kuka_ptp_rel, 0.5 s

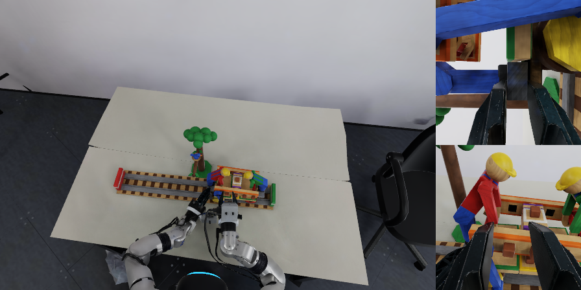R joints -48 -26 32 -32 60 40 -70, 358 -42 181, 99 7 -13, 7 -100 1, 30. L joints -63 40 -83 12 10 28 35, 405 31 73, 90 -44 0, -1 -1 -100, 16. Camera 49 -21 1073, 49 3 -87, 9 -100 1

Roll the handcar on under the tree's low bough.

R: PTP_REL {A1 21.05, A2 -23.83, A3 -19.20, A4 -11.96, A5 9.50, A6 -4.11, A7 25.30}
R: GRIP(29.5)
L: GRIP(14.0)
